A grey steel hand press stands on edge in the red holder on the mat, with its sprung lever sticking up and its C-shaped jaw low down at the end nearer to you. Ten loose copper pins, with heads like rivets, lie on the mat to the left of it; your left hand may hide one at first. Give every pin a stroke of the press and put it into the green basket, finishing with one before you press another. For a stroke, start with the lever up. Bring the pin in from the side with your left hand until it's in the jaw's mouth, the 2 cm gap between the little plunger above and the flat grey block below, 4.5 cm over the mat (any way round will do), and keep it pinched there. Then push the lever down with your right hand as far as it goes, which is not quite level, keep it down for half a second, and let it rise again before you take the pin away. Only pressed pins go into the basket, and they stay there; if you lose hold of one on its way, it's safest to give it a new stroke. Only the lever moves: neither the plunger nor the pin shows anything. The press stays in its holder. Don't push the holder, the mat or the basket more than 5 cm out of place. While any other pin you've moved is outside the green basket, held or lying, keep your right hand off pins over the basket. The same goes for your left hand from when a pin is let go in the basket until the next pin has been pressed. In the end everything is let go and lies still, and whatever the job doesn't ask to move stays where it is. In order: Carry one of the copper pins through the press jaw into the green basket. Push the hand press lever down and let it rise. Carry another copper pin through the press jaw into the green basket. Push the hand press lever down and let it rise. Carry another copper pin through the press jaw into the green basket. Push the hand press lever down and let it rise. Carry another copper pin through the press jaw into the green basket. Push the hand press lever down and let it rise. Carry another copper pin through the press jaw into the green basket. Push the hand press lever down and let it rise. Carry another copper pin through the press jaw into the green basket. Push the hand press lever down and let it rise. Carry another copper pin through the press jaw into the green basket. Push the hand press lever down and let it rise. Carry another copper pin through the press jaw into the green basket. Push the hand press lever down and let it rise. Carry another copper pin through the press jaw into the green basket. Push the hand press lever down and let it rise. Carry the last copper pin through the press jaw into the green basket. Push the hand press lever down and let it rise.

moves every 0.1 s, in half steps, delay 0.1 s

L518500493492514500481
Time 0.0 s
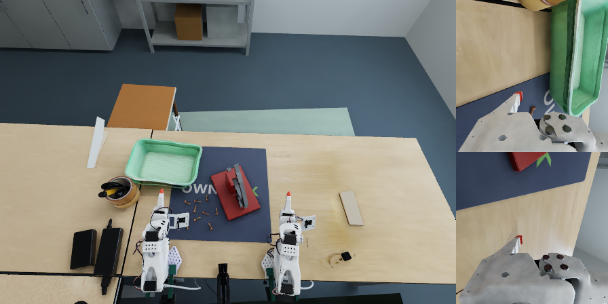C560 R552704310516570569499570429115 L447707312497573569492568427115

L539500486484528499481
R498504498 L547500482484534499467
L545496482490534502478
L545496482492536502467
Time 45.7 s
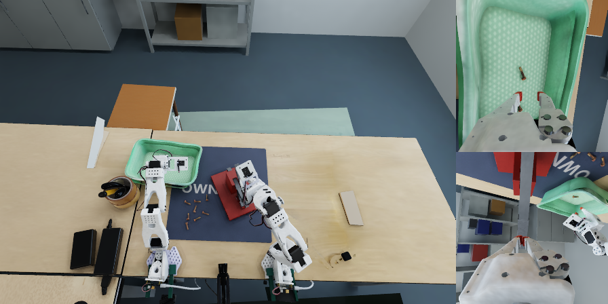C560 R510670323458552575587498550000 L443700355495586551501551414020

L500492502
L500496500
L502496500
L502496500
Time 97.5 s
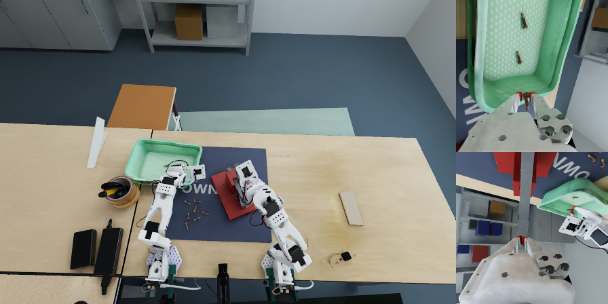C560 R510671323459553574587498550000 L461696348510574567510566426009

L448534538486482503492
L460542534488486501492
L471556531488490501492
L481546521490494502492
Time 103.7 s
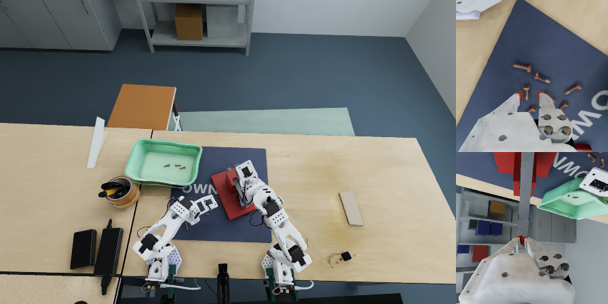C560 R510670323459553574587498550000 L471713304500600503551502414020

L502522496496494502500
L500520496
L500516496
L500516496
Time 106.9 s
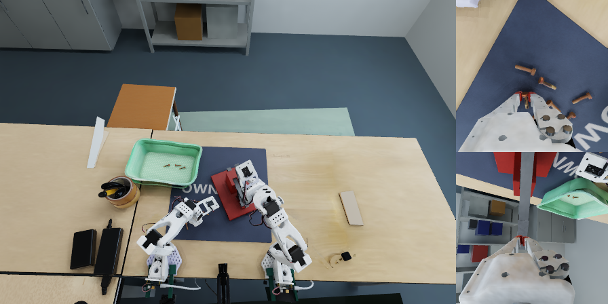C560 R510670323459553574587498550000 L472719304499600501555501416008

L522456511515522489493
L541444526523532479493
L553450533525534477493
L557460533525534477493
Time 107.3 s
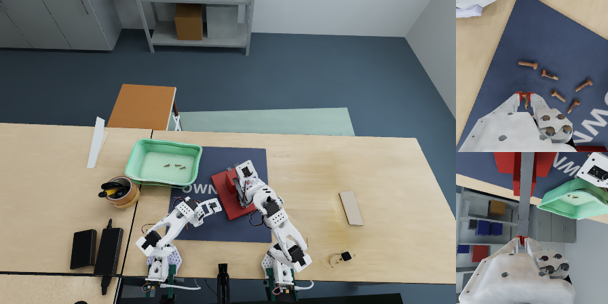C560 R510670323459553574587498550000 L474714303499600500544501410008

L555470531525532479493
L553474529527532477493
L549474526527530477493
L545476524527530479493
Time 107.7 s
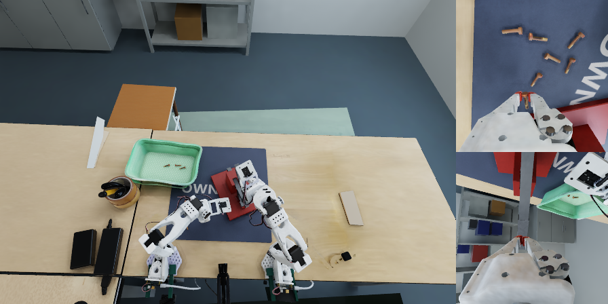C560 R510670323459553574587498550000 L484710308512598513520510403008

L543478522527530479493
L541478520527530479493
L537478520529530481493
L535478518529528481493
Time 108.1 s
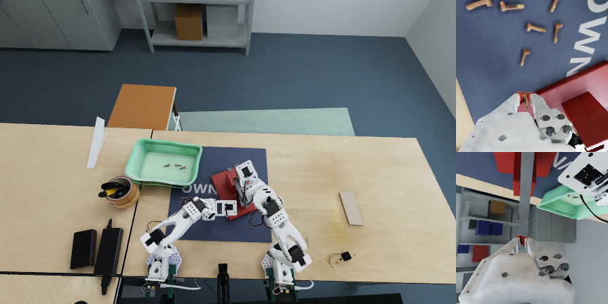C560 R510670323459553574587498550000 L492709312526594523501524403008

L533478516529526483493
L533476516531528481493
L531476515533526482493
L529474513533526482493
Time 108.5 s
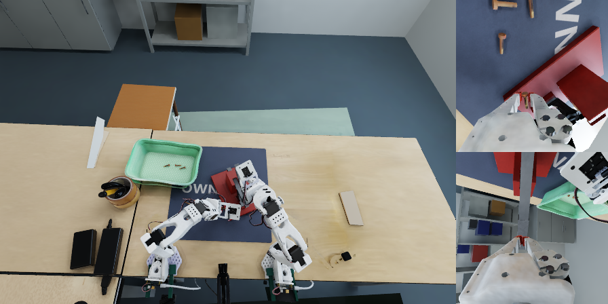C560 R510670323459553574587498550000 L498708314538587532485540410008

L529476515533524484493
L529480515533524484493
L529480513535524484493
L527484511535522486493
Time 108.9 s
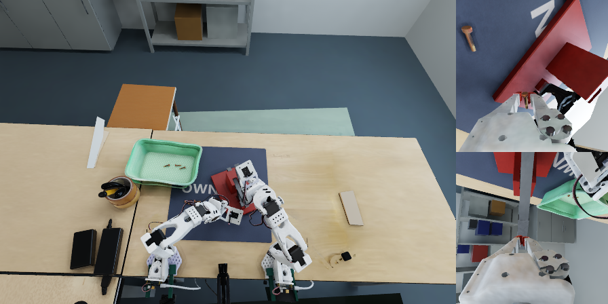C560 R510670323459553574587498550000 L503707316550577540473558423008

L527482511535522486493
L525482513535520486493
L525482513531512481493
L525482513525508477493
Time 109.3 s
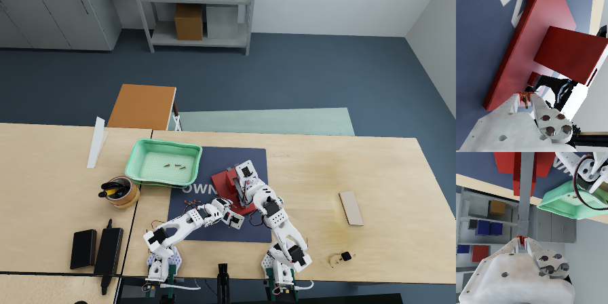C560 R510670323459553574587498550000 L508707318561565546468573440008

L518480511517504483493
L514478511513502487493
L518476511515504487493
L520476511515504487493
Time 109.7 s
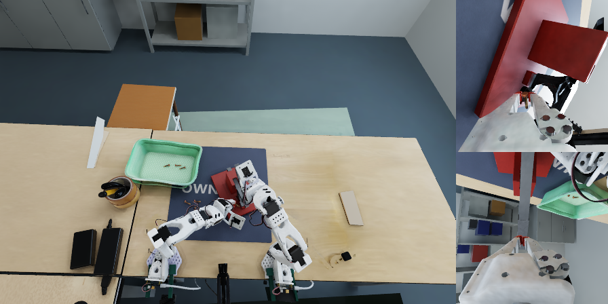C560 R510670323459553574587498550000 L510708319566557548471579446008

L516474509513502487493
L518470511513502485493
L519472513515502487493
L519472513515502487493
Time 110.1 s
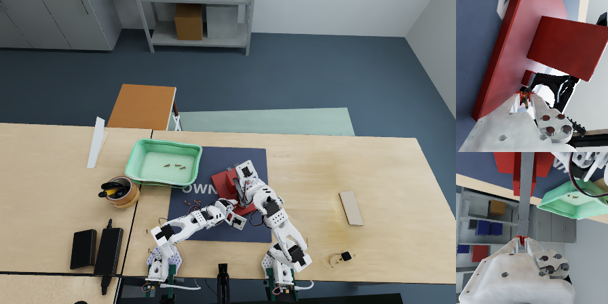C560 R510670323459553574587498550000 L512709319568554549472581448008

L514472511513502489493
L510472508510500490493
L510472508508500490493
L510472508510500490493
L510472508511500488493
L508472508508500490493
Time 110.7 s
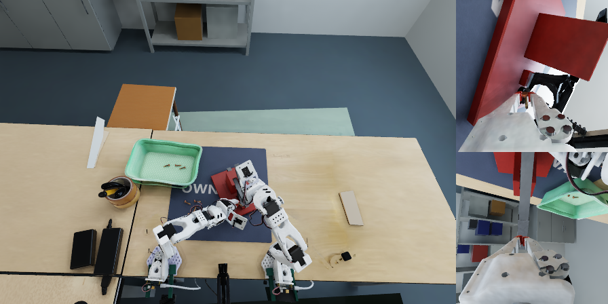C560 R510670323459553574587498550000 L513709320569552550473583450008

L506478506506500492493
L502484504504500496493
L502488504
L502490502
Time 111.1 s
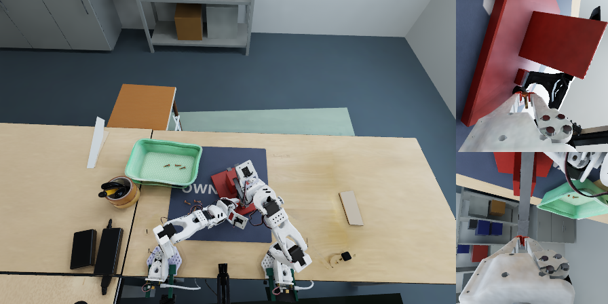C560 R510670323459553574587498550000 L514708320570550550474584452008

L502492502
L502492502
L502492502
L500494502
L502496500
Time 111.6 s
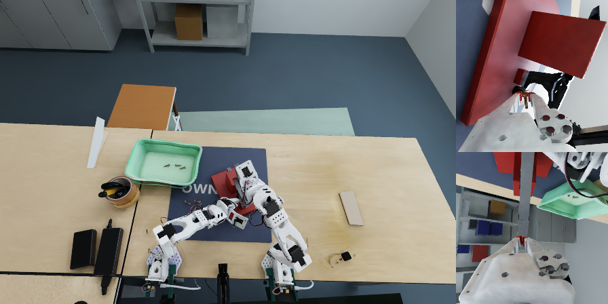C560 R510670323459553574587498550000 L514707320570550550474584452008

L502494500
hold
R494514510
R491528522 L498506500
R488544533498502498500 L496510498
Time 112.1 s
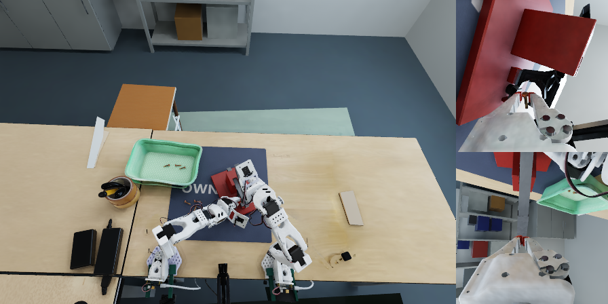C560 R509670324457549576586498550000 L515705321572548551476585453008

R488554537494504498500 L498508498
R490552532494504496500 L498508498
R495556522490502494500 L498508498
R497554514490502494500 L498506500
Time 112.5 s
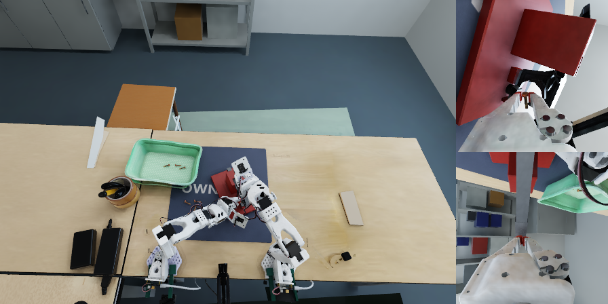C560 R506675330456545578587498550000 L515705321572548551476585453008

R500550510490502494500
R502546508490502494500
R502544506488502493500
R502544504488502493500
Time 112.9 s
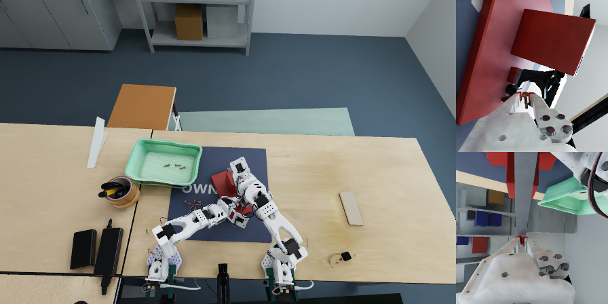C560 R505679332456544578587498550000 L515705321572548551476585454008

R504542504488502493500
R504544504488502493500
R502542504490502494500
R504538502488502493500
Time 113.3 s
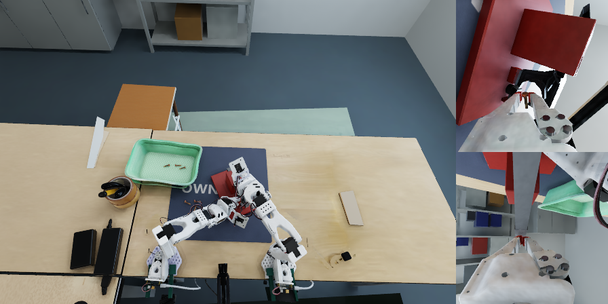C560 R504681334456544578587498550000 L515705321572548551476585454008

R504532500488502493500
R506528498490502494500
R506526498490502494500
R504526498490502494500
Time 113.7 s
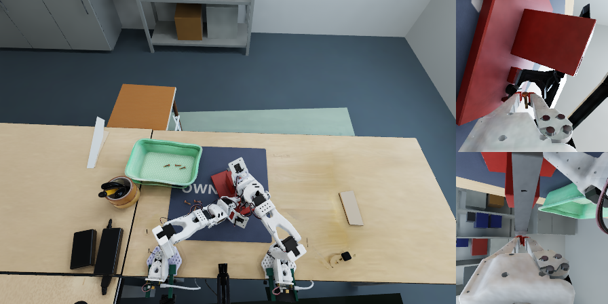C560 R504682334456544578587498550000 L515705321572548551476585454008

R506526498490502494500
R504522498492502494500
R502514498494500496500
R502508498
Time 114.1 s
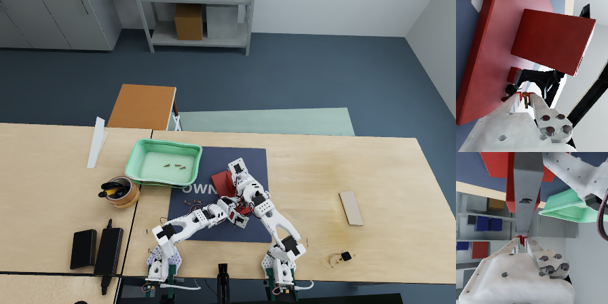C560 R504684334457547577587498550000 L515705321572548551476585454008

R502508500
R502506500
R502506500
R502504500
R502504500
R500504500
R500504500
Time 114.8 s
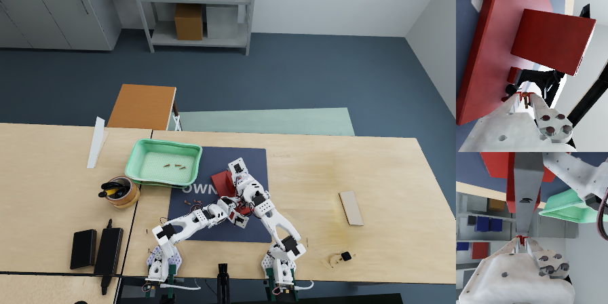C560 R505684334457547577587498550000 L515705321572548551476585454008

hold
R504474490
R509446478
R505446482506500504500
R505430476514498509500
R510416462516496509500
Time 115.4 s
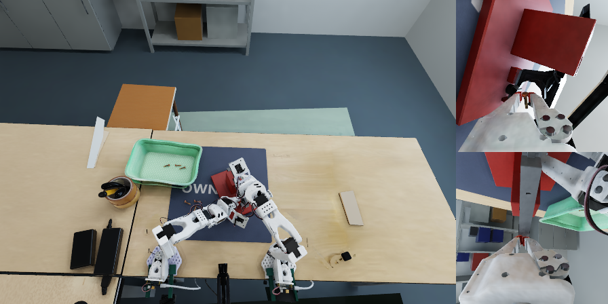C560 R507683330461557572587497549000 L515705321572548551476585454008

R506422468518496511500
R501432474518496511500
R503436472516496511500
R501446482516496511500
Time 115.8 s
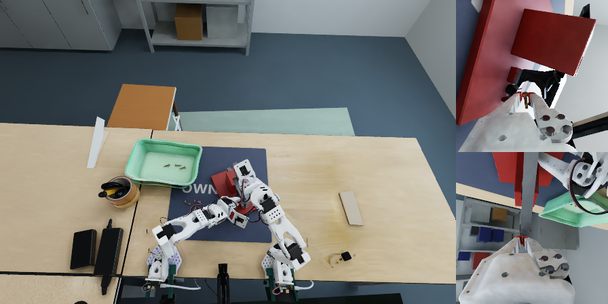C560 R510675324461557572587497549000 L515705321572548551476585454008

R496460492516496511500
R494466496516496511500 L478496497500496500493
R494466498516496511500 L456494494498492502493
R494464496516496511500 L442484501496486506493
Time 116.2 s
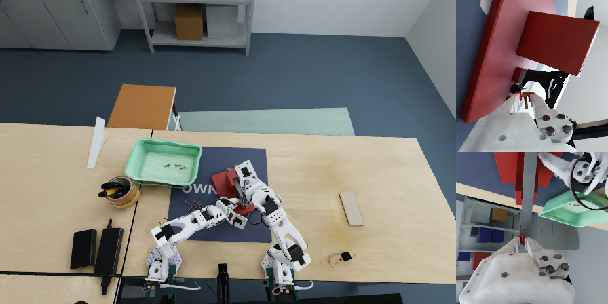C560 R511674323461558572587497549000 L512706320571549551476585453008

R494464496516496511500 L431480511494480510493
R496472498512498509500 L439482511494482510493
R498482498508498504500 L447478522494480508493
R498490500506498502500 L446472533494476508493
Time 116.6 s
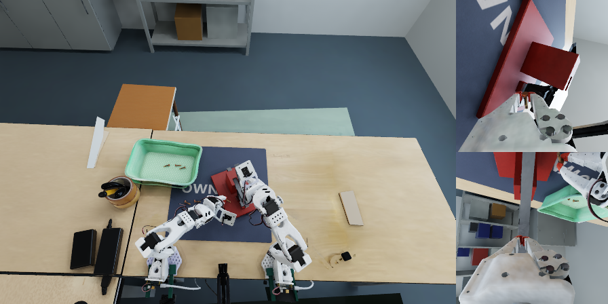C560 R510672323459554573587498550000 L500703322561556557477581446008

R498492500 L454470532496478506493
L452472536496476504493
L444478541494472506493
L456482532496478504493
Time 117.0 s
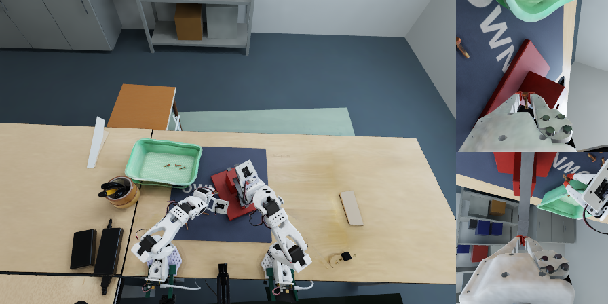C560 R510671323459553574587498550000 L489699329546562563482576438008

L456484532496478504493
L444490537492472506493
L454492532492476504493
L454496532492478506493
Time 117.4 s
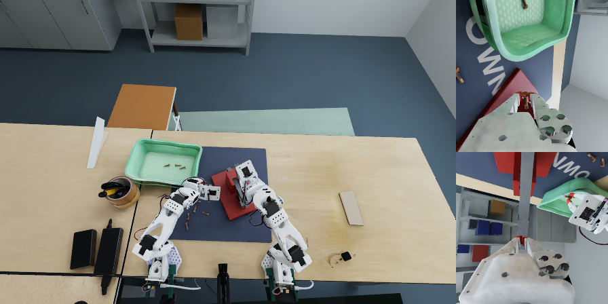C560 R510670323458552574587498550000 L480695335535565568491574434008

L444498537490474506493
L450500532490476504493
L452502532490478504493
L444504537490476504493
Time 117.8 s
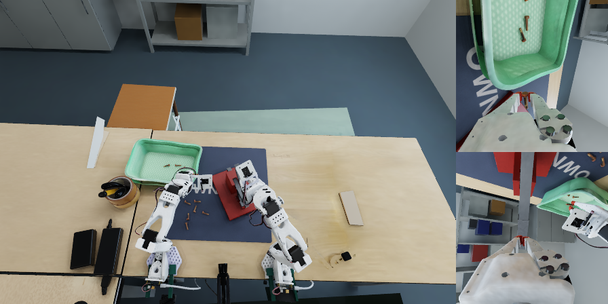C560 R510670323458552574587498550000 L469695343520570568501569428008

L446506535490476504493
L450516536490480502493
L448526538490480502493
L446530537488480501493
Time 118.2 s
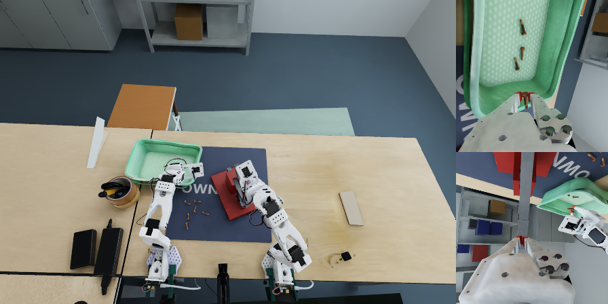C560 R510670323458552574587498550000 L458697350508575566512565425008

L458542534486484501493
L468556533486488501493
L479548521490494502493
L487536511488496501493
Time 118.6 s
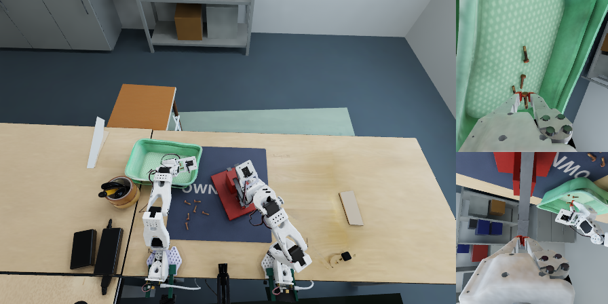C560 R510670323458552574587498550000 L451706357501580560518558421008

L496532510484498499493
L496524502486498499493
L496508500
L498498500500498500514
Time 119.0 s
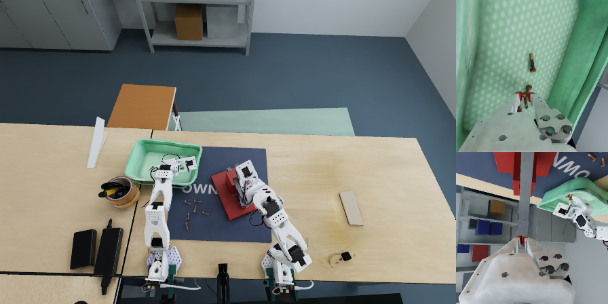C560 R510670323458552574587498550000 L450712358500585552519551416008

L498498500500500500513
L496500500500498500511
hold
hold
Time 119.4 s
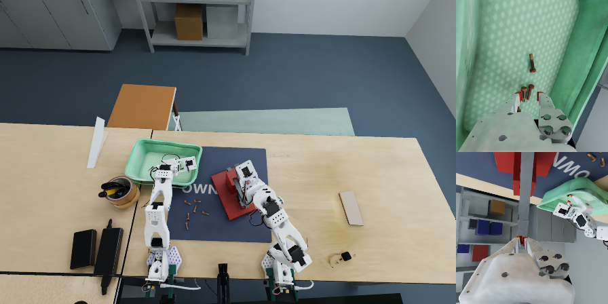C560 R510670323458552574587498550000 L449712358500585552519551416019

hold
hold
L500476494
L500458490
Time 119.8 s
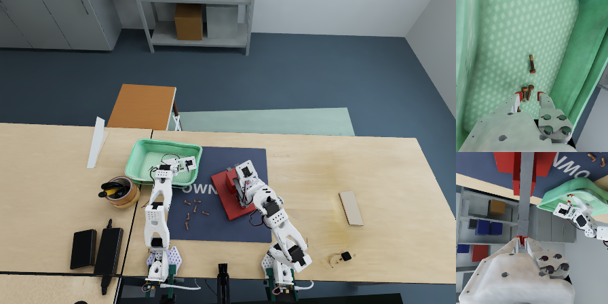C560 R510670323458552574587498550000 L449712358499586551519550416020

L500452494
L500462494
L500468492
L500470494
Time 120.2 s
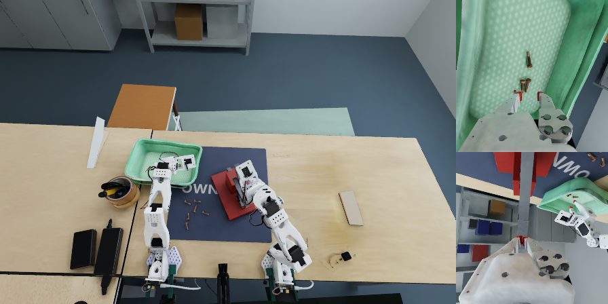C560 R510670323458552574587498550000 L449706356499586551520550415020

L500476496504500500500
L500480496
L500480496
L500480494
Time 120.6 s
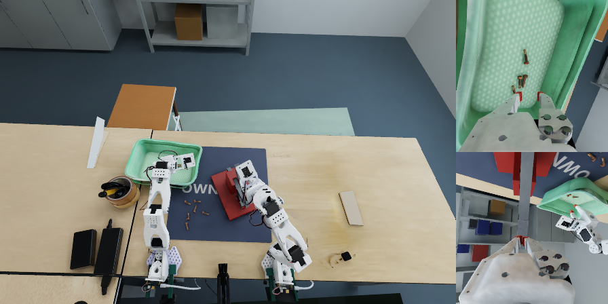C560 R510670323458552574587498550000 L449702355499586552520551416020

L500480496
L500482498
L500490498
L500494500
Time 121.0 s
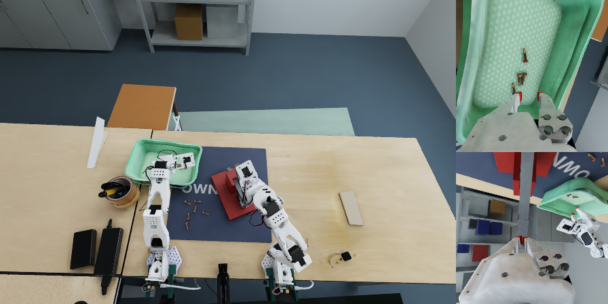C560 R510670323458552574587498550000 L449699354499586552520551416020

L500496500
L500496500
hold
hold
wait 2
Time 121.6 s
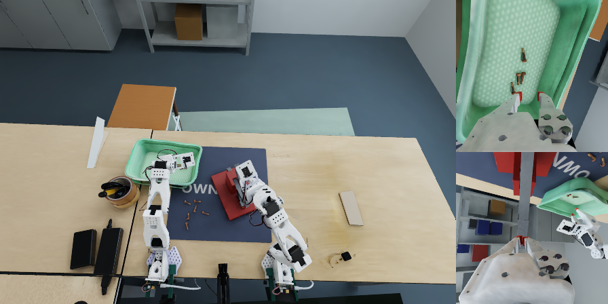C560 R510670323458552574587498550000 L449699354499585552520551417020

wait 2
L517498483502506500500
L534496464502512500500
L541500448496516500500
L545506440488518499500
